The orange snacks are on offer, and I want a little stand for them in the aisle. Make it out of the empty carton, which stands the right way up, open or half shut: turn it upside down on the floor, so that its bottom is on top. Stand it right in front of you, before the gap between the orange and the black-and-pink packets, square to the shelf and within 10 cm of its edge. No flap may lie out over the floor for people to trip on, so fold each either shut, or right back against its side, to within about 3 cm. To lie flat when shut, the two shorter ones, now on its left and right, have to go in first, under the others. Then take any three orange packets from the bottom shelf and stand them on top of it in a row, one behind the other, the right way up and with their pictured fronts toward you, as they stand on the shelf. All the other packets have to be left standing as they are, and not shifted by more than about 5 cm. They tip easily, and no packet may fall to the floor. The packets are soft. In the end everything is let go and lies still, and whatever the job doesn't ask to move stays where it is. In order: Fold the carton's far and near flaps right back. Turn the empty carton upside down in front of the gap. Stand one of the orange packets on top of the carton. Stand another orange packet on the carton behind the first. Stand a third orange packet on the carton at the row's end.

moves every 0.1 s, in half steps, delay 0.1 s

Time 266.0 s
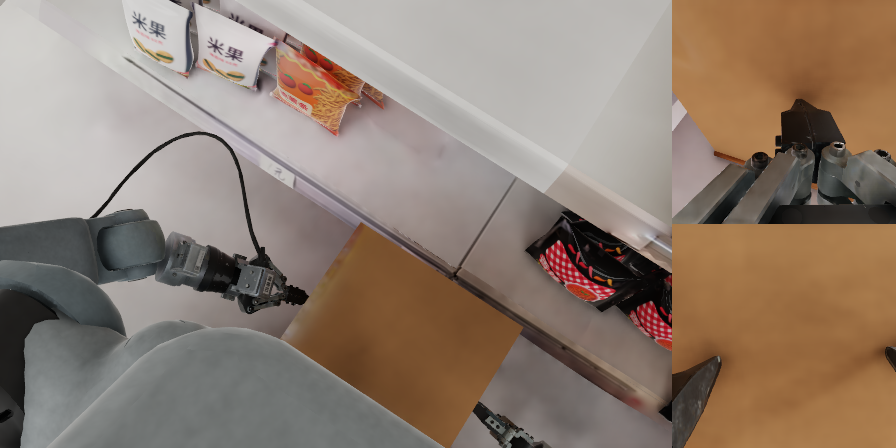C577 R552756243424506565489401495102e598670163 L498758276588543479477500403000e373660267

R468492509502496506500 L517480470496504493500
R468492509 L517480470496504493500
R484496503503498503500 L505490488496502495540
R503498497501500502500 L495500504499500498540
R517490489501498504500 L476496512497502497540
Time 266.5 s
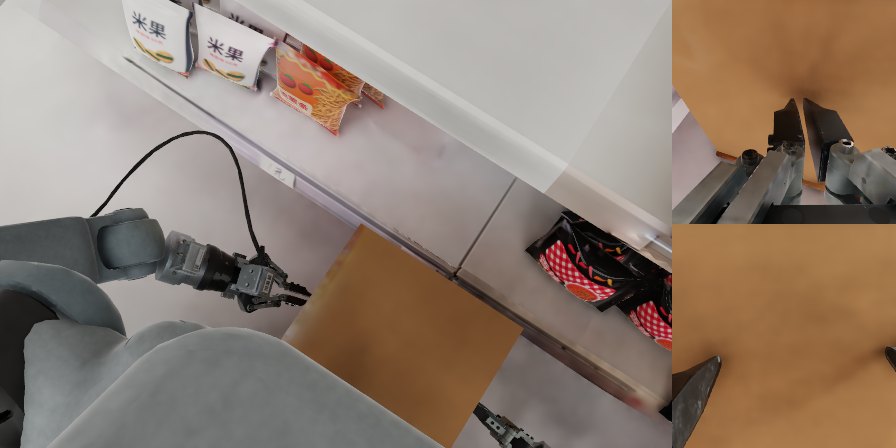C577 R552756243424505565489401495102e599669163 L497758277588543479477500403016e373660267

R527482482 L461488520495504494540
R539470503492502499500 L455490530497502497540
R545458522482508494500 L459488529500500500540
R541444539482508494500 L463484524500498500535
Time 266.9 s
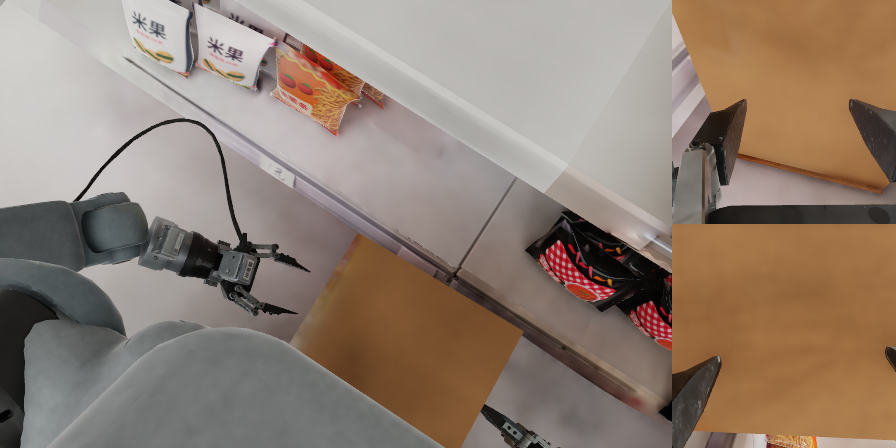C577 R559753242425509565489401500102e601665161 L491756281589539477475499403073e372657270

R518456527490504498500 L475488514498498501521
R517454530489504496500 L479484510498500501509
R528452534482508494500 L481474511e490474503
R538440541484508493500 L479470515e488472502
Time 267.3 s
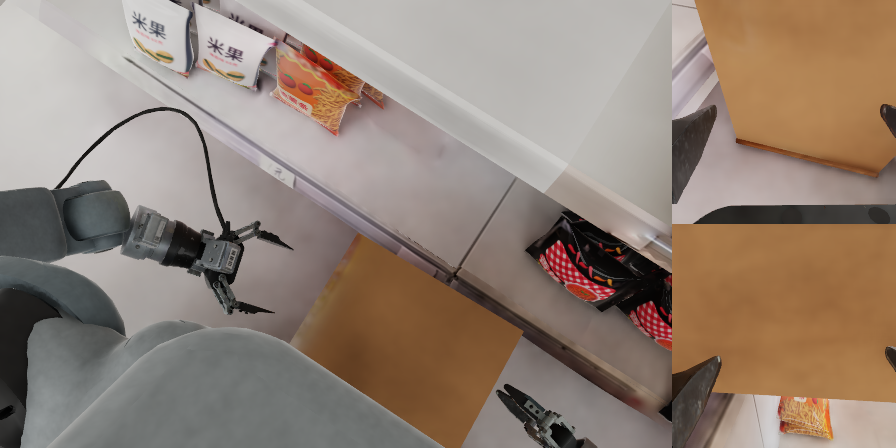C577 R565745247429520567485402513102e606652157 L485753284589540477475498403101e370651273

R517456530489504496500 L487478509
R514456532487504498500 L491480505
R520454539481506496500 L493474504
R527440548484508493500 L492470506
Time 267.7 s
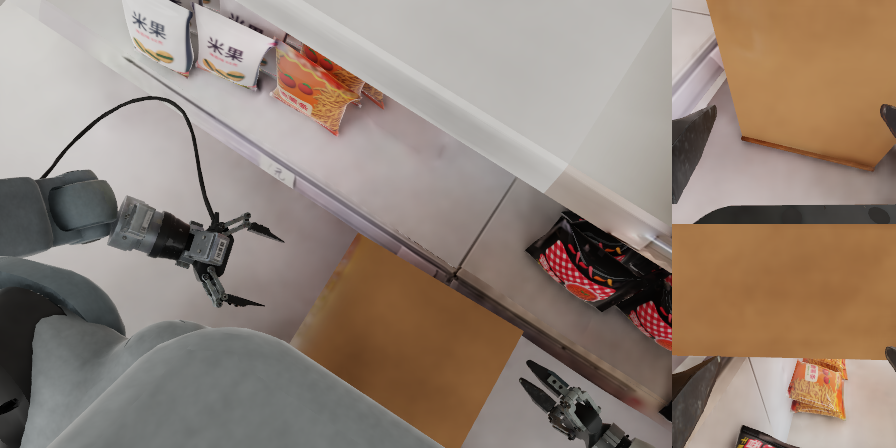C577 R570738253433530568483405525102e609642154 L483749286589540477475498403101e369647274

R513454534490504495500 L497478503
R510458531489504496500 L499490498e496500485
R521454540482506494500 L502496499e498508479
R526442546484506493500
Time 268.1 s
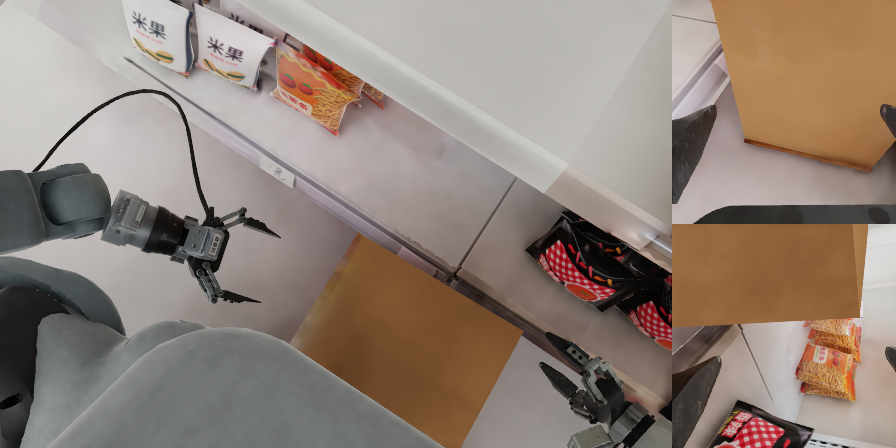C577 R575730260438541567481409537102e611632152 L482745287589540476475498403101e368643275

R513454534489504496500
R508466525490502498500
R511470525489504496500
R514468525493504495500 Le497508481
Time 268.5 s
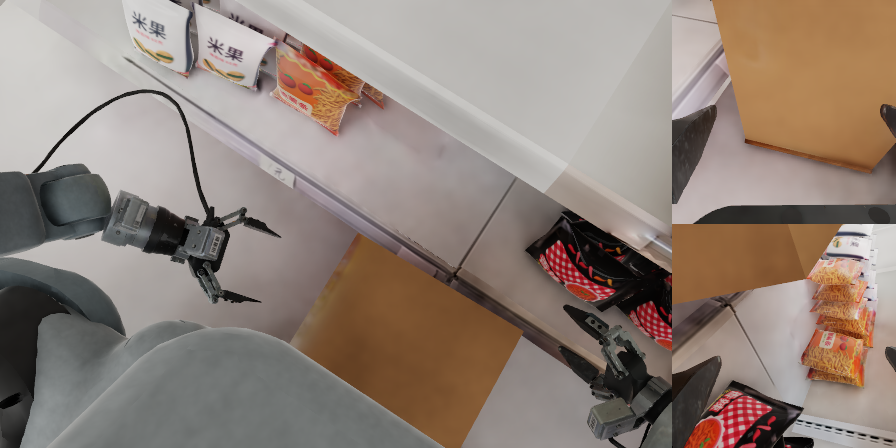C577 R580721267443551564480416550102e611626151 L482745287589540477476498403101e367644273

R508472519495502497500 Le498510479
R507480515495500497500
R506482513496500498500
R505484512496502498500
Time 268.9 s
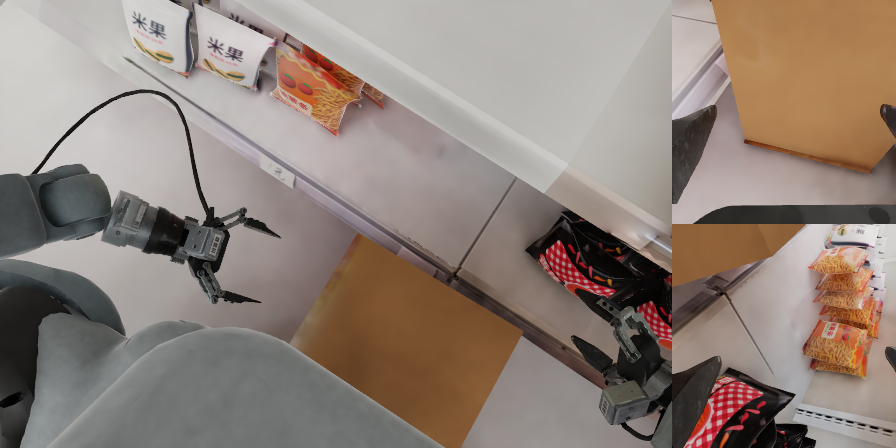C577 R583717271445556562478419554102e611624151 L482745287589540477476498403101e367645271

R505486512
R505484512499502498500 Le499510480
R505486512496502498500 Le499510477
R502488509
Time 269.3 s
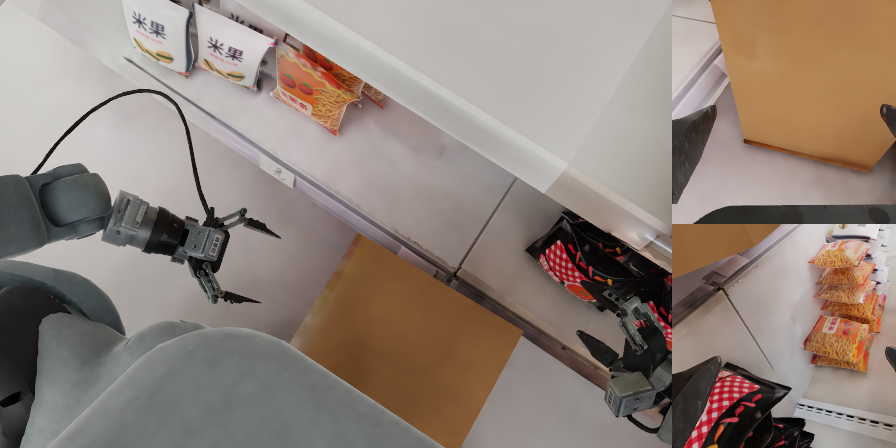C577 R584715273447559561479421557102e611624151 L482745287589540477475498403101e367646270

R501492504
R498496501
hold
hold
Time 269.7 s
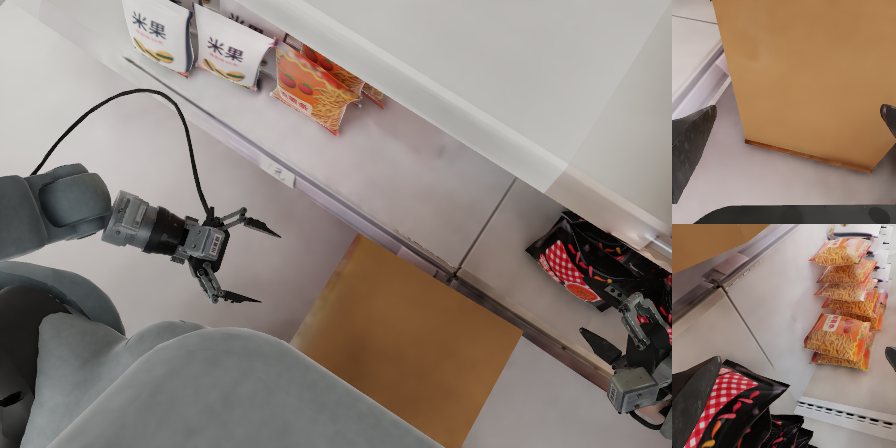C577 R584714273447559561478421558102e611623151 L482745287589540477476498403101e367646269

hold
hold
hold
R500498506500502503500e501504502
R497498521501506507500e504514507
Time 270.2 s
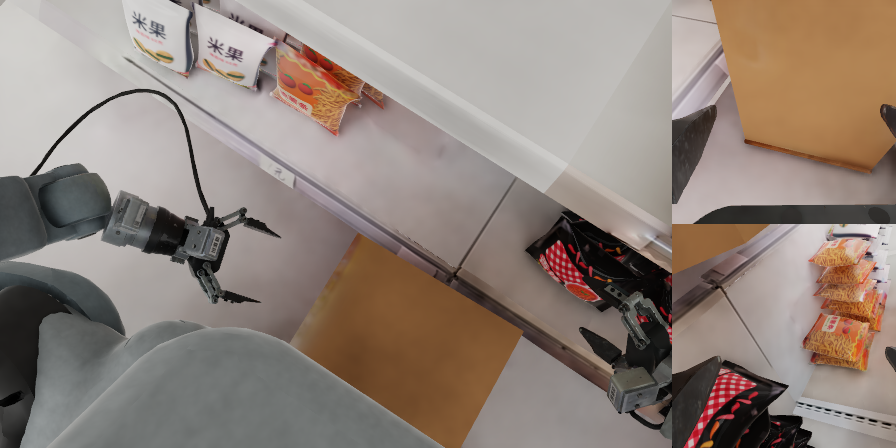C577 R584714274447559561479421558102e611624151 L482745287589540477475498403101e367646269

R495500544503512513500e506530516
R495502562504520517500e507542523
R493506579504524523500e509552532
R487508590502526530500e511562543
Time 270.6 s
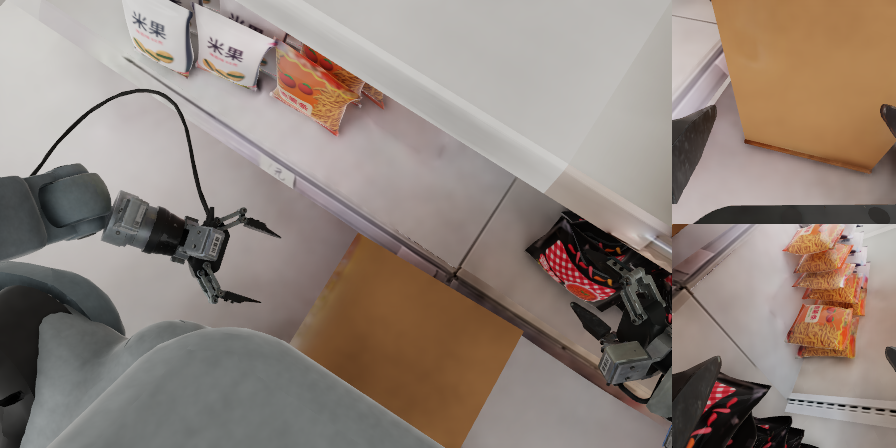C577 R583713282448553567491418557102e612629154 L482745287589540477475498403101e367646269

R485512599497528534500e510568555
R479518605493528538500e509568563
R468524608490526540500e507568576
R456532606484524540500e504566585
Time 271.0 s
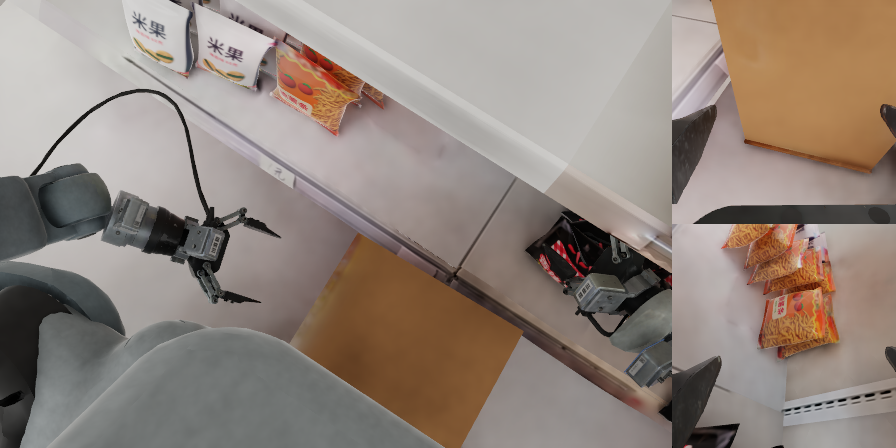C577 R579715305451539578528423557102e614644167 L482745287589540477475498403101e367646269

R442536602480520541500e501560591
R426538595477516541500e498554599
R413544587471512537500e493546603
R400542577467506536500e490538606
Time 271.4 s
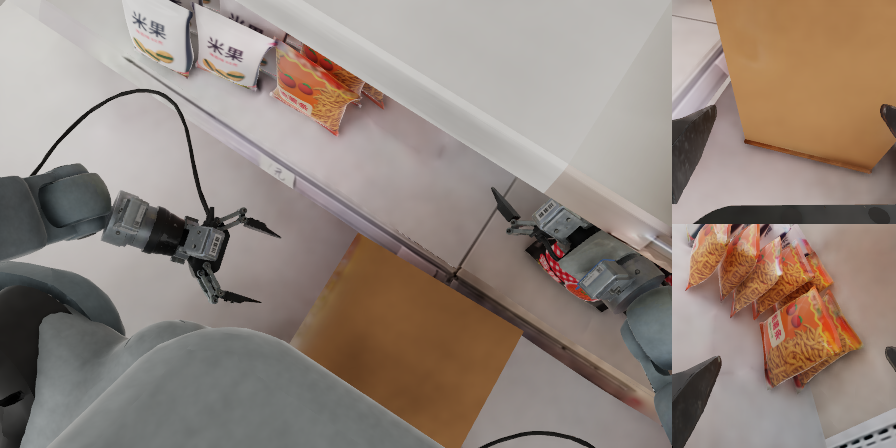C577 R565722326452537579558446561102e614656186 L482745287589540477475498403101e367646269

R392536565467502533500e484530605
R392534552469500529500e483520601
R393532538469496526500e481512595
R400526527470494520500e480508585
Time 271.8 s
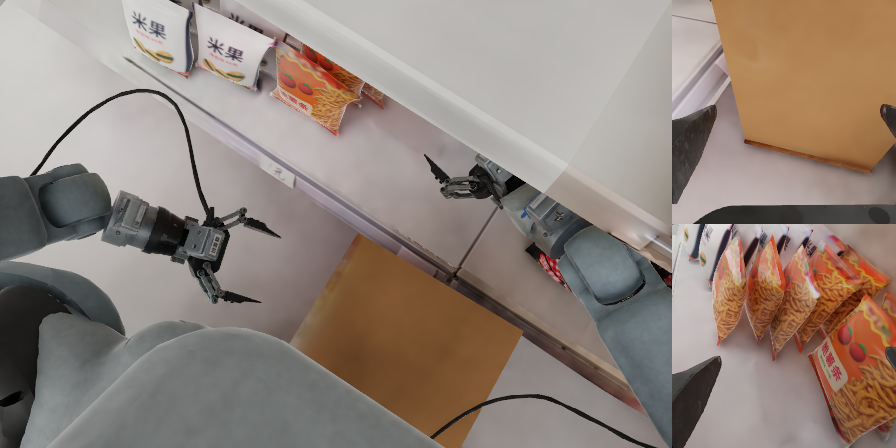C577 R545728338445541573569474567102e612662204 L482745287589540477475498403101e367646269

R413520518473494515500e480504572
R427514512479494512500e484500558
R447512506485496507500e487498543
R470510502490498503500e492498525
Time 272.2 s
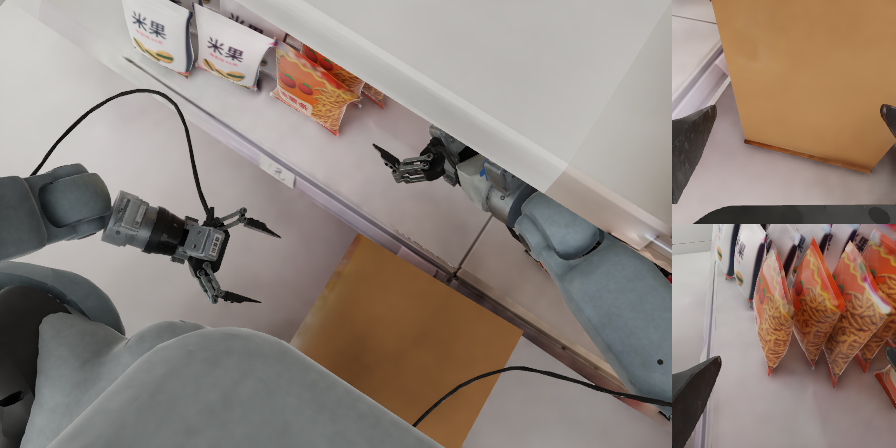C577 R526731342436545562568497573102e608663220 L482745287589540477475498403101e367646269

R490506501e498500510
R500504500
R502504499
hold
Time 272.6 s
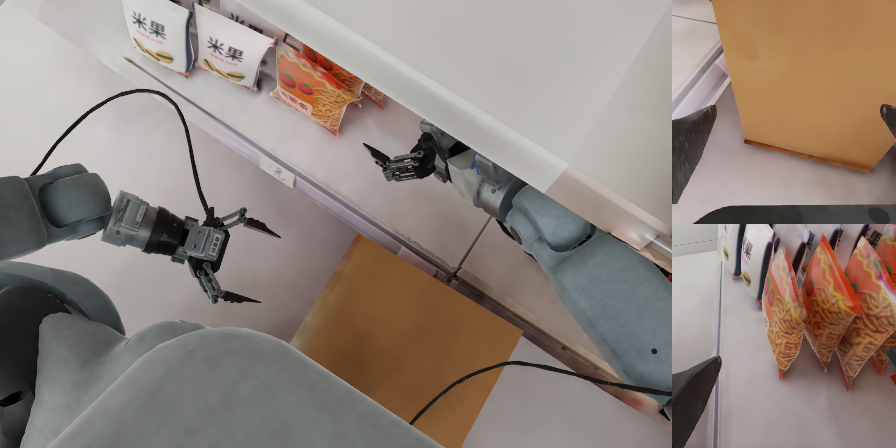C577 R522732342434547559568502574102e606663223 L482745287589540477475498403101e367646269

hold
R489510509500500500460
R479518518500500500460
R468522522500500500461
R473526520500500500480
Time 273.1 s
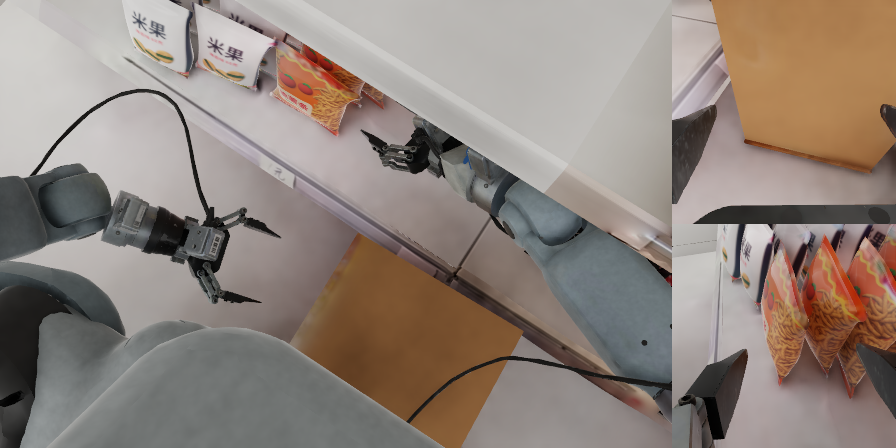C577 R520733344434546559567502574072e605663225 L482745287589540477475498403101e367646269

R470528523500500500491
R468530527
R464532528
R468532527
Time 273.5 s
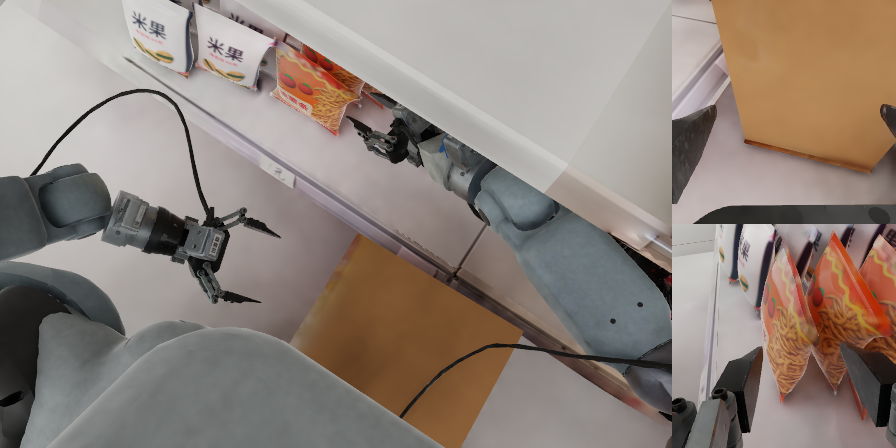C577 R512738350434546559567501574052e599667232 L482745287589540477475498403101e367646269

R474528522
R489518512
R489516509
R485516510
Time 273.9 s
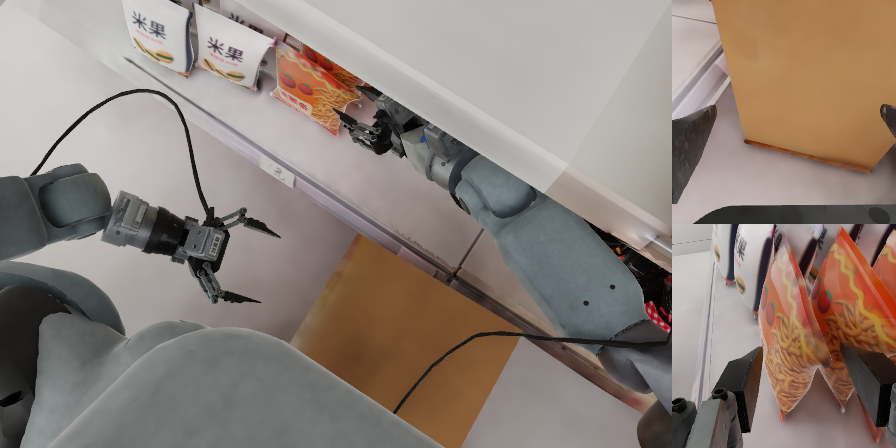C577 R508742354434546559567501574052e594670237 L482745287589540477475498403101e367646269

R481514508
R488514508
R491514508
R490512506
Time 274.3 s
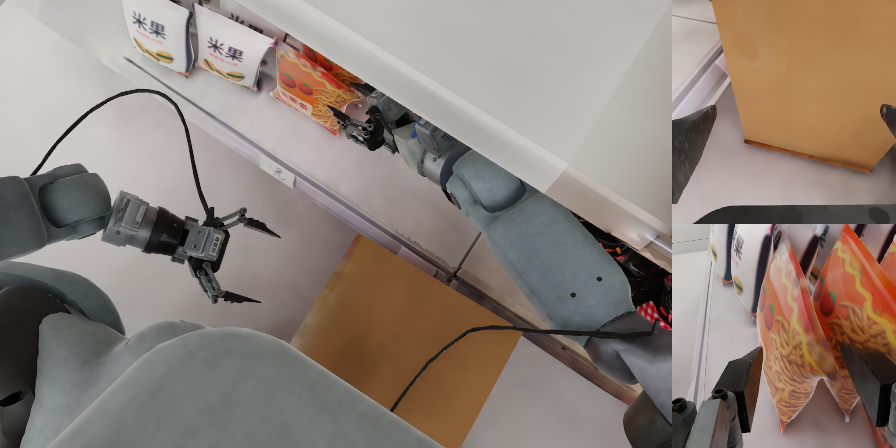C577 R505743357434546559567501574052e591671239 L482745287589540477475498403101e367646269

R490512506
R488512505
R491510502
R496506498
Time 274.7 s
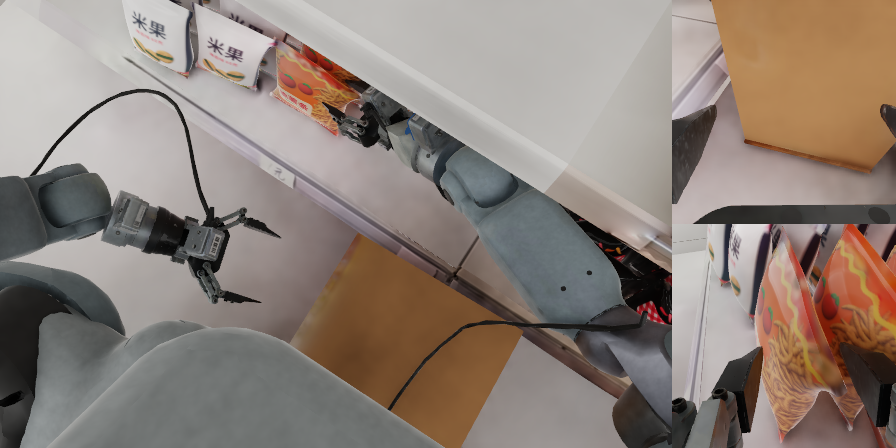C577 R504745358434546559568501574052e589672240 L482745287589540477475498403101e367646269

R497506497
R497504497
R497504497
R497504497
R497504497
hold
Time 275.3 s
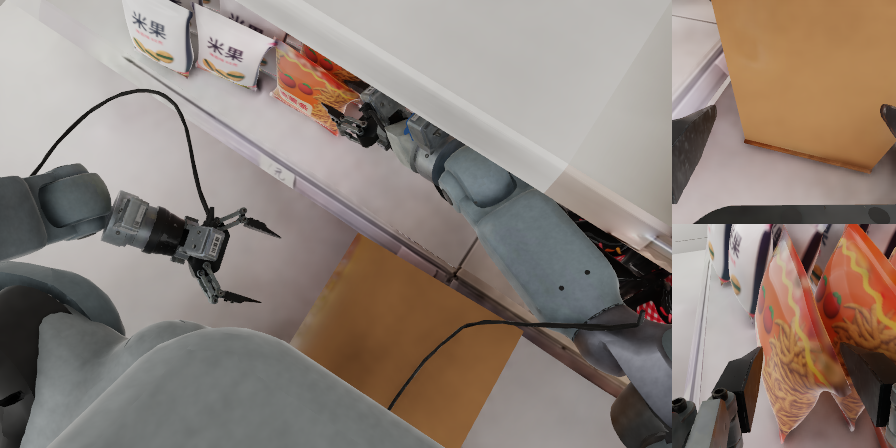C577 R503745358434546559568501574052e589672241 L482745287589540477475498403101e367646269

hold
hold
hold
R499500498500500500460
R497500497500500500460
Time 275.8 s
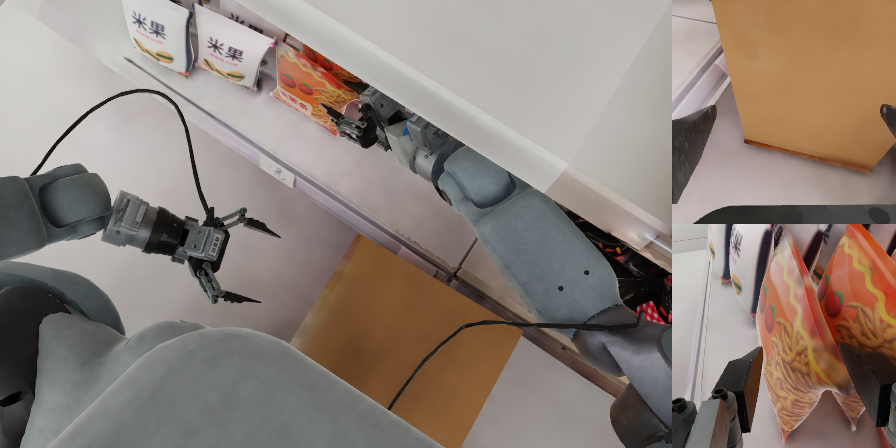C577 R503745358434547559567501574052e588672241 L482745287589540477475498403101e367646269

R496500495500500500460
R498500494500500500477
R498498494500500500482
R498496494500500500482
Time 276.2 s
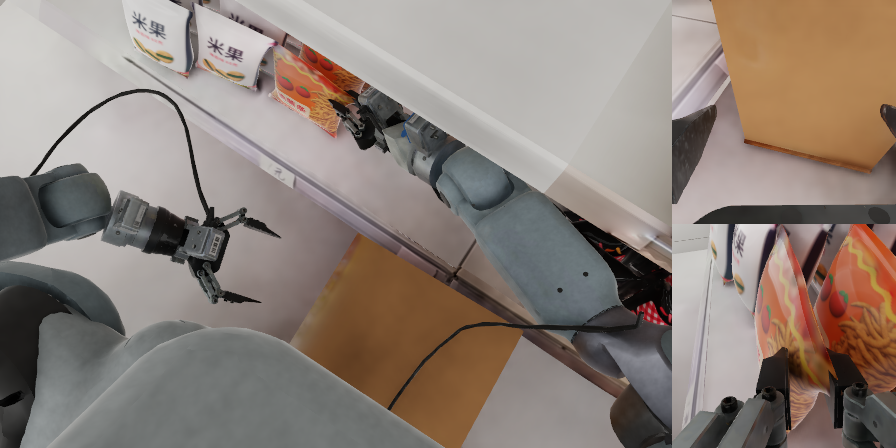C577 R502745357434546559567501574019e589672240 L482745287589540477475498403101e367646269

R497484490500500500482
R494474487
R493458480
R493446477
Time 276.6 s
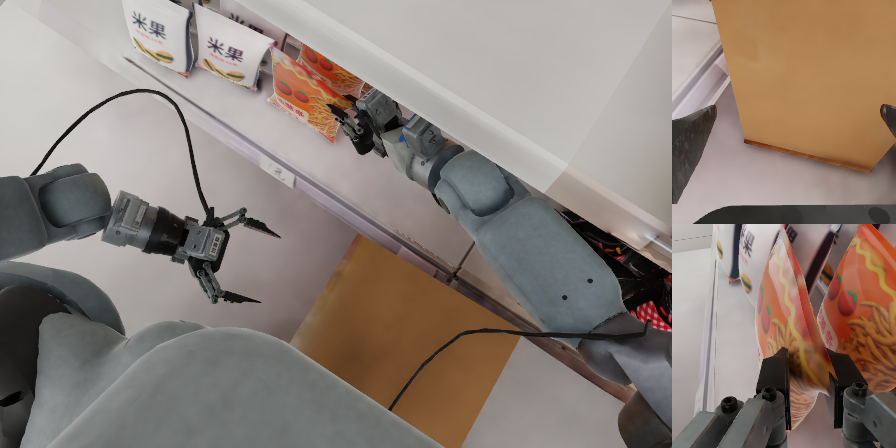C577 R502744355435547559568502574019e590672239 L482745287589540477475498403101e367646269

R495460488
R494478500
R501492504
R502494506
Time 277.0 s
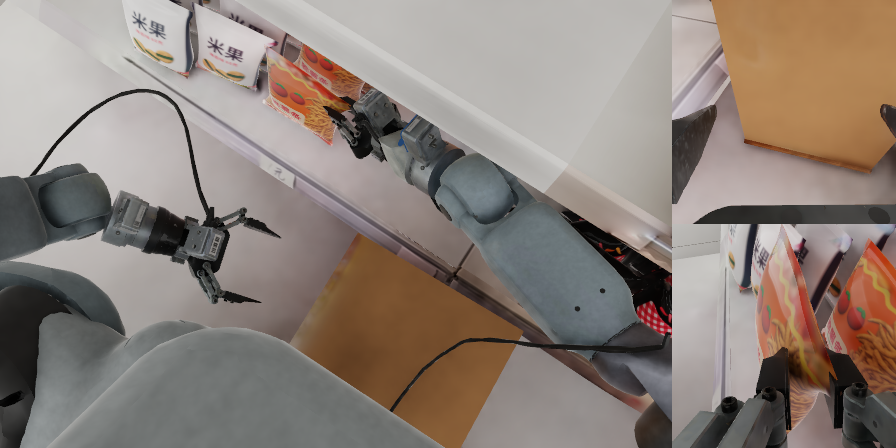C577 R501738351434547559567502574019e594670236 L482745287589540477475498403101e367646269

R502494506
R503494503
R501496502
hold
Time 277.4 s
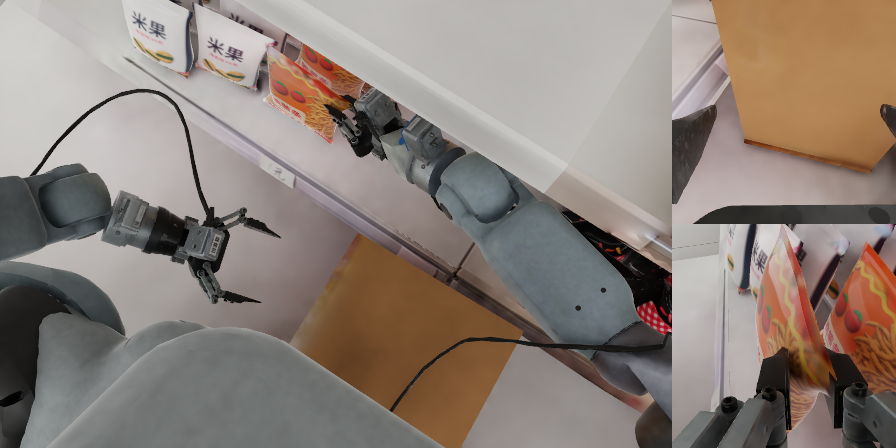C577 R501738352434547559567501574019e594670235 L482745287589540477475498403101e367646269

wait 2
R510474465500504500490
R519446429500506500490
R516432408500508503490
R511430404500510503490
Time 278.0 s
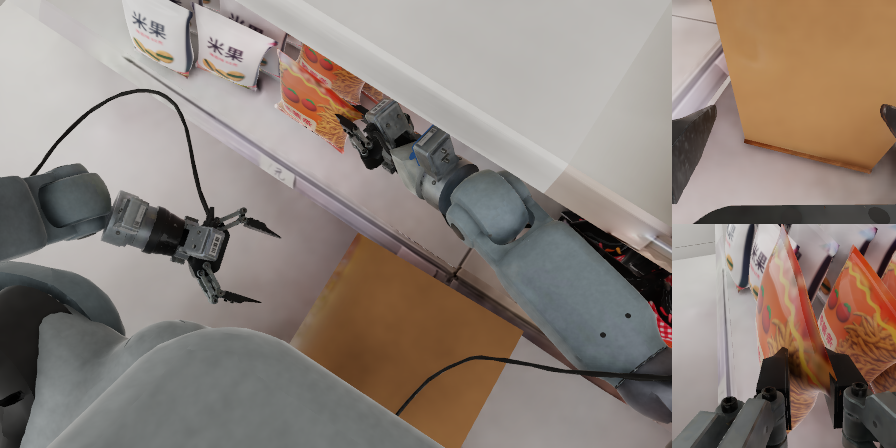C577 R506732344438547562571501570018e601667227 L482745287589540477475498403101e367646269

R515430406500510503490
R519426411500510503490
R526424420500508503490
R532420426500506503490
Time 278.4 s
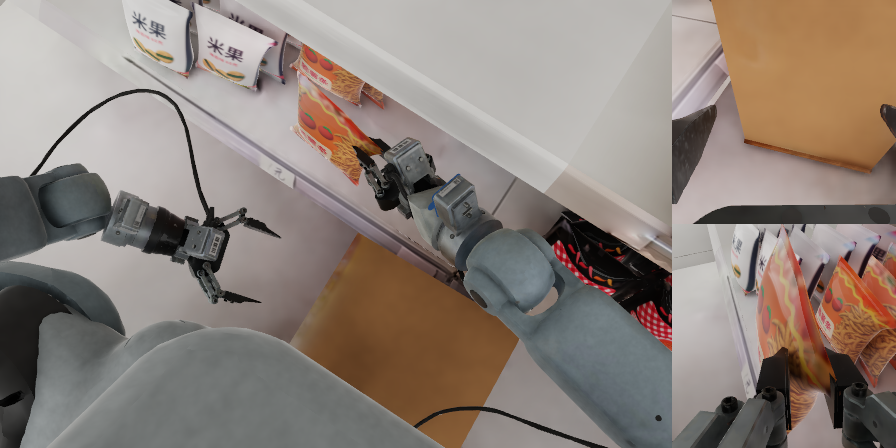C577 R512720329443548567577501564018e610663212 L482745287589540477475498403101e367646269

R539418435500506503490
R543414440
R544418437
R542422433503500500490
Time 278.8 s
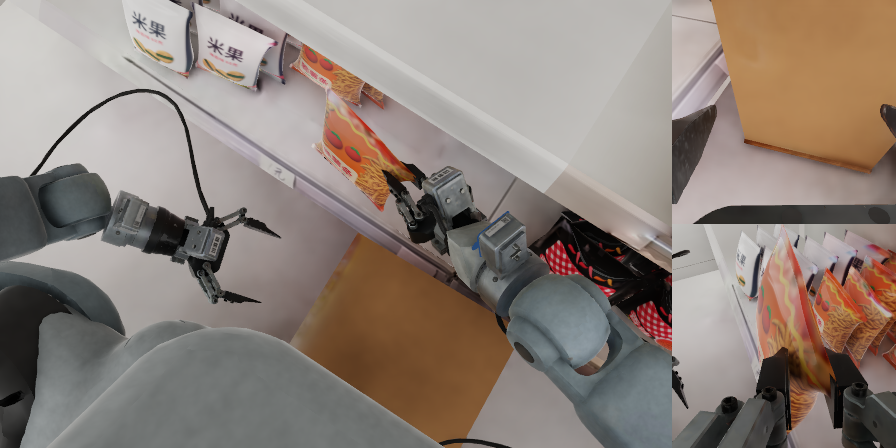C577 R521704315446547569580503560018e617652195 L482745287589540477475498403101e367646269

R536430422
R531436416501496502490
R515458419498494501490
R505476425500494500490
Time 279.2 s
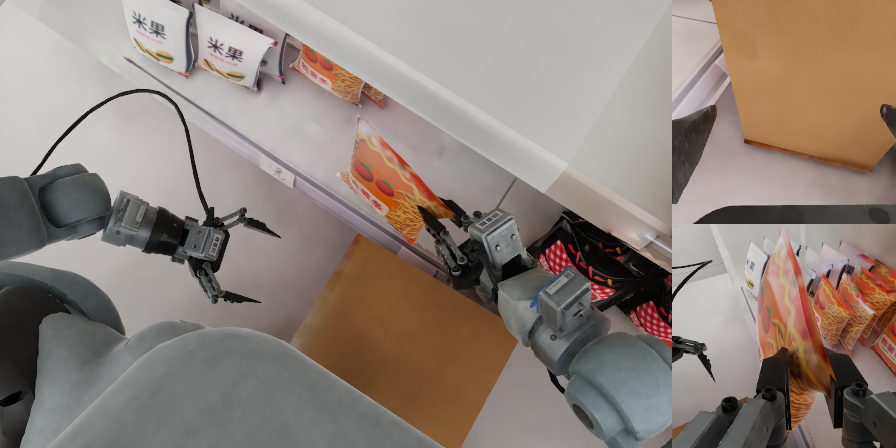C577 R530690299445547569579503561018e619637174 L482745287589540477475498403101e367646269

R499484425500492500490
R497496453
R492500454498494501490
R490502435498492501490
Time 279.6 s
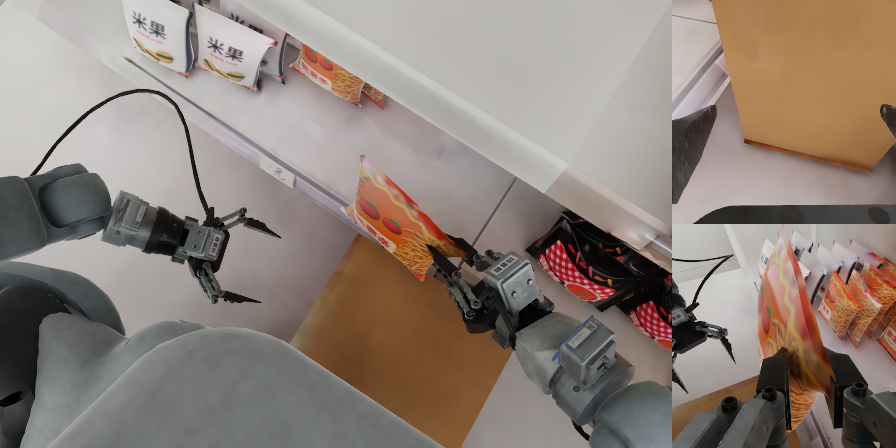C577 R531686286442547567577503564018e615626159 L482745287589540477475498403101e367646269

R491504421497492503490
R490502451497494503490
R488508452497494503490
R485508436498490501490
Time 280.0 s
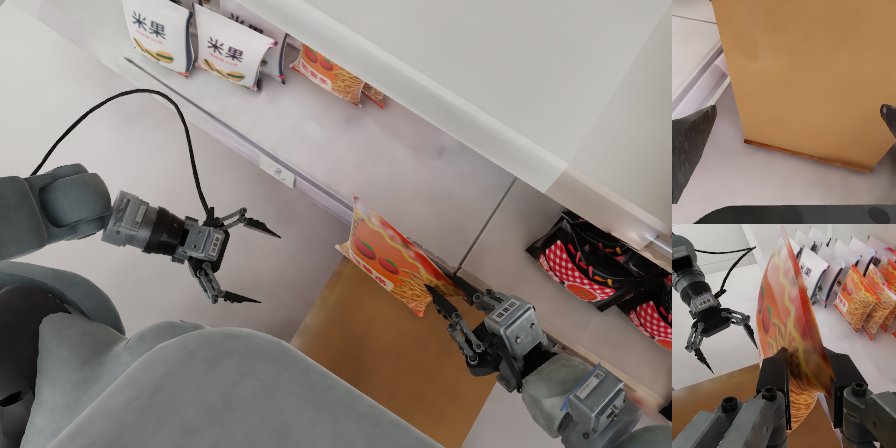C577 R531686275439547564574503568018e611618150 L482745287589540477475498403101e367646269

R487512422498488501490
R490506451498494501490
R488510452496494501490
R484512438498488501490
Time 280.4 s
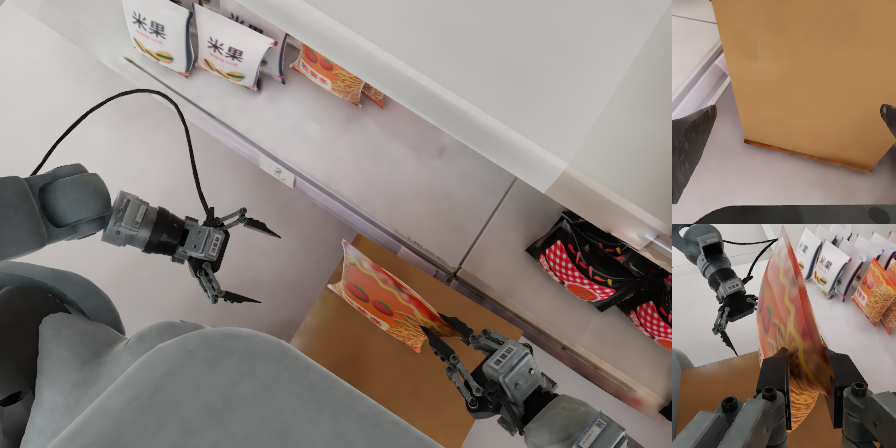C577 R529687264436547561570503572018e606611144 L482745287589540477475498403101e367646269

R483516425497488503490
R491512452497494503490
R491512458497494503490
R488516452498492501490
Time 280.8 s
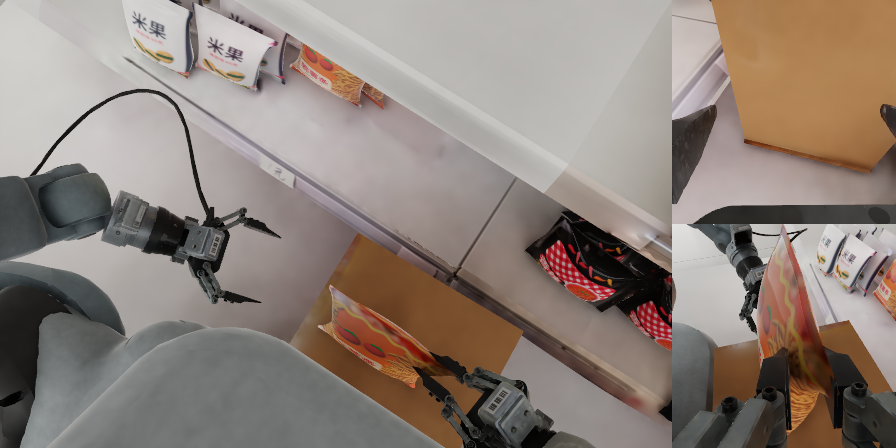C577 R527689252431546555564504577018e601604139 L482745287589540477475498403101e367646269

R491520452496494501490
R490514461
R494510474498498501490
R493512480
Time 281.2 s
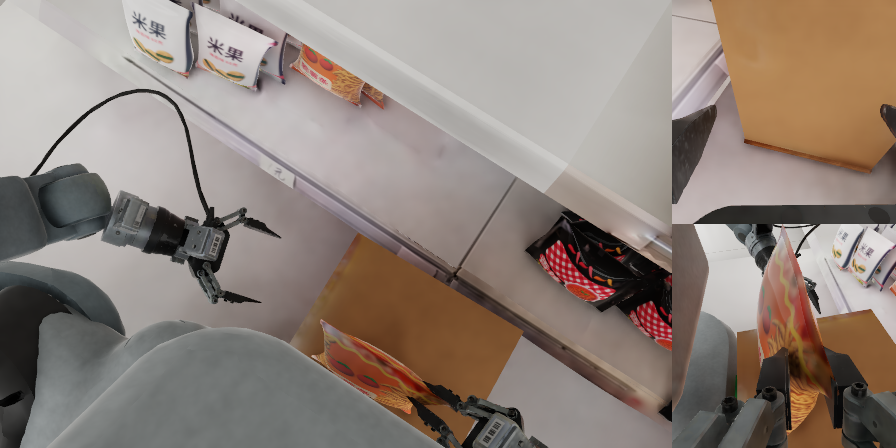C577 R525691245429547552561504579018e599600137 L482745287589540477475498403101e367646269

R496516483
R497516484
R497514484
R496512485
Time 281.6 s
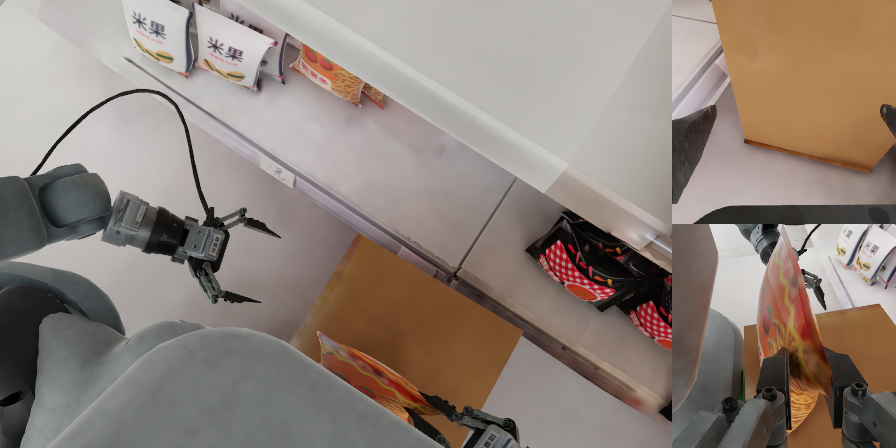C577 R524694242429547552561504579018e599600137 L482745287589540477475498403101e367646269

R496512485
R497512487
R499510490
R499506493
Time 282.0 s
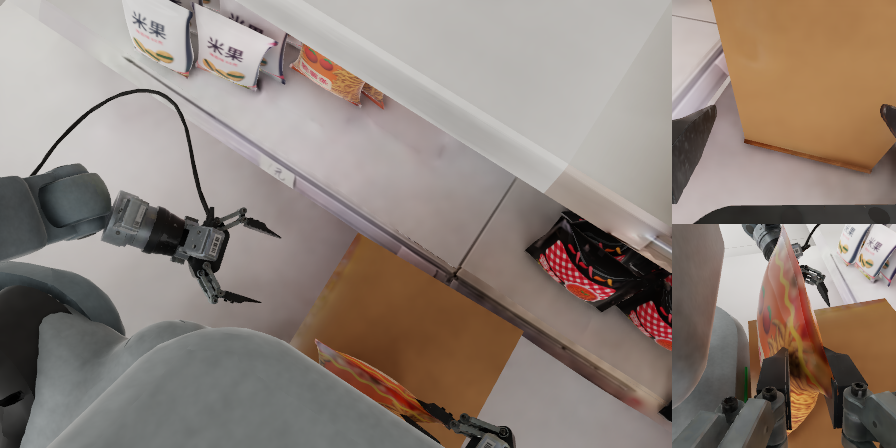C577 R524695240429547552561504579018e599599138 L482745287589540477475498403101e367646269

R497502497
R497502497
R497502497
R497502497
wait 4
R501500502500500500533
R503500503500500500533
R507498505500500500526
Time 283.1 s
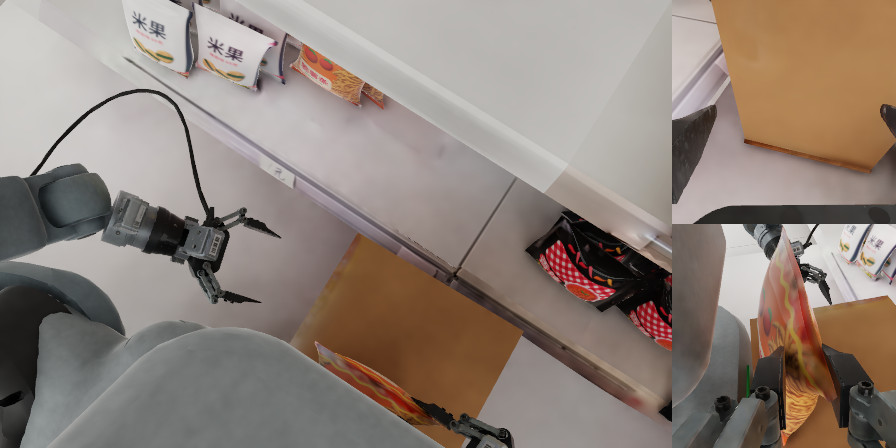C577 R524696240428547552561505579032e599599138 L482745287589540477475498403101e367646269

R510498505500498500508
R520490499
R526484491
R549464474
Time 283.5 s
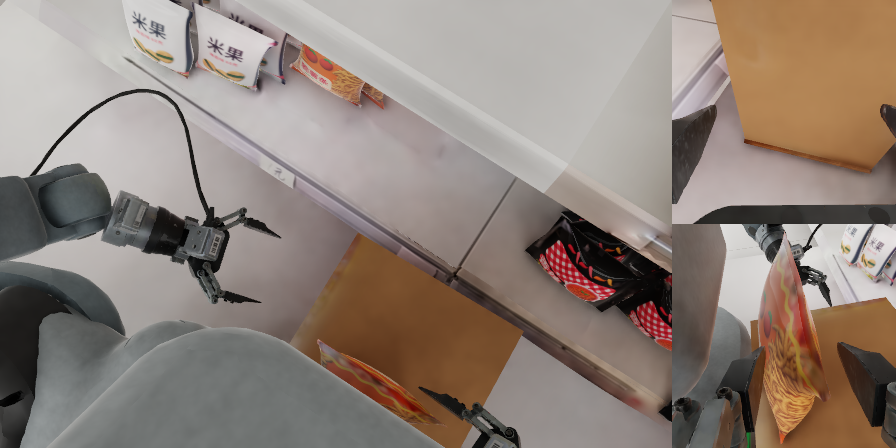C577 R525695240427546551560506580049e599599137 L482745287589540477475498403101e367646269

R569446460
R581446468
R577450479
R548474491
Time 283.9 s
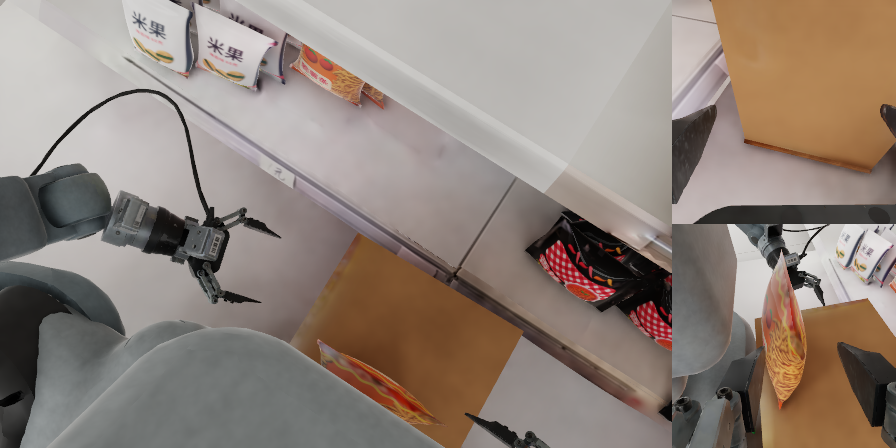C577 R538683232427545551560506580049e585585131 L482745287589540477475498403101e367646269

R520496499
hold
hold
R504500505e499502498
R512508511502502499500e510510502
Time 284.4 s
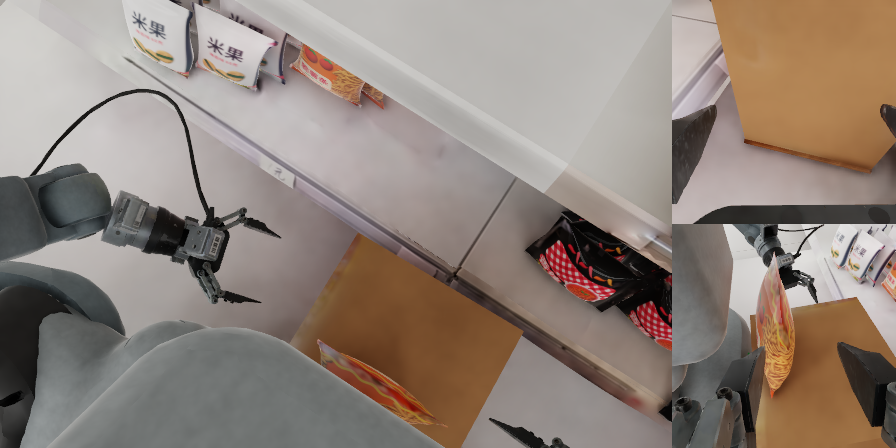C577 R542681232428546551560505580049e581583129 L482745287589540477475498403101e367646269

R520518520e524522506
R529526531500504500500e539538512
R538536544501506502500e551552517
R544544558501508502500e562564526
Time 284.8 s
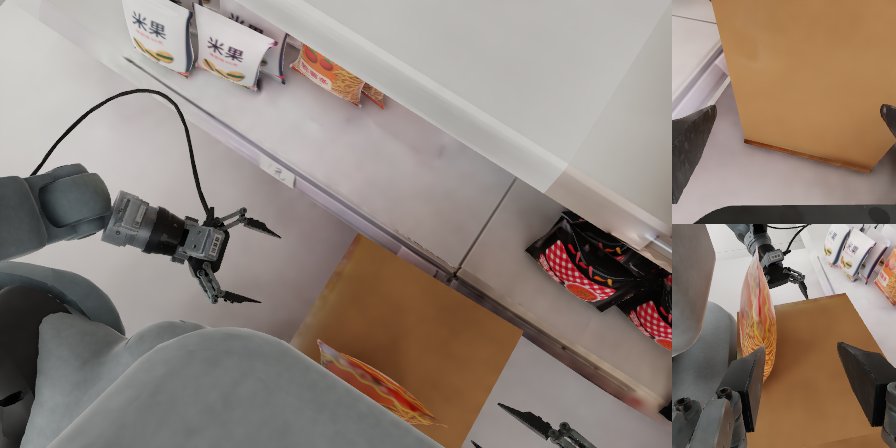C577 R546685237429546553562505579049e588590132 L482745287589540477475498403101e367646269

R545552569501508502500e568574537
R544558580501506502500e571584547
R545566593501508502500e572592560
R541570607501508502500e568598571
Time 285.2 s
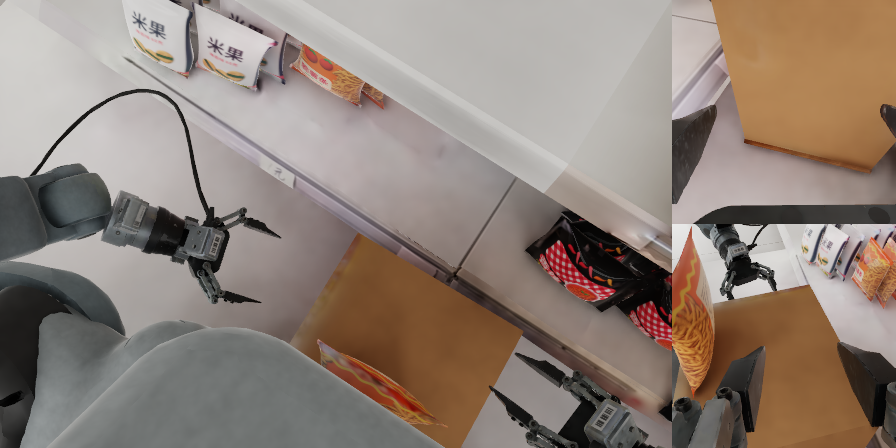C577 R553695249430544556565505576049e600603138 L482745287589540477475498403101e367646269

R533574616501508502500e563602583
R524576627500508500500e555602595
R513576633500508500500e545602606
R500572642500506500500e533600616
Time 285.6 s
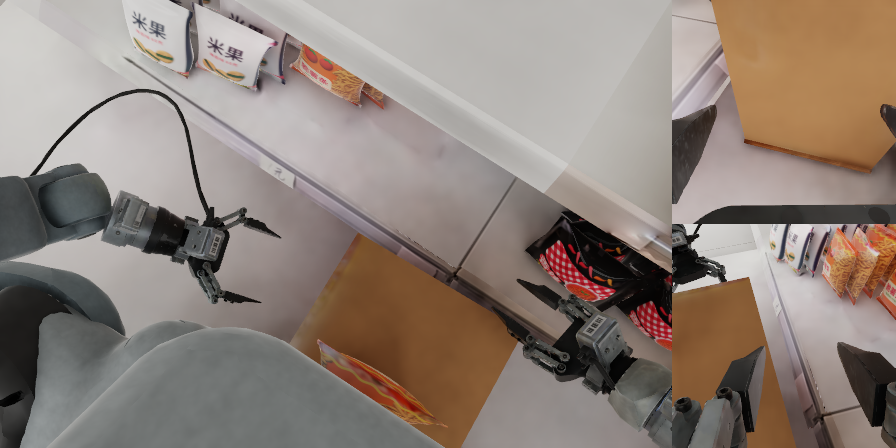C577 R559711277433543561569505572049e614626158 L482745287589540477475498403101e367646269

R488572644499506498500e522596625
R475564647499506498500e509588628
R463558644499506498500e498580630
R454552641e486572629
